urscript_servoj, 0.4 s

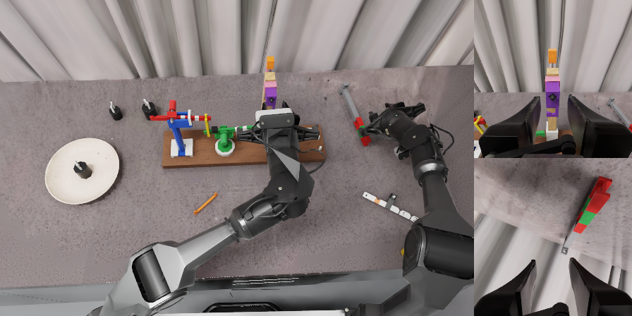R joints -14 102 -77 36 22 112, 504 -387 104, 78 -1 -62, -25 91 -33, 38. L joints -61 119 -125 70 67 -74, 408 -80 266, 97 1 -26, 1 -100 0, 33. Camera 2 9 852, 45 -1 -89, -3 -100 0
servoj([-0.2450, 1.7788, -1.3386, 0.6360, 0.3852, 1.9565]) # right
rq_move(157) # right
servoj([-1.0707, 2.0848, -2.1739, 1.2259, 1.1756, -1.2831]) # left
rq_move(172) # left

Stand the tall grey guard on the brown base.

servoj([-0.2627, 1.8676, -1.3752, 0.8714, 0.5123, 1.9829]) # right
rq_move(158) # right
rq_move(170) # left
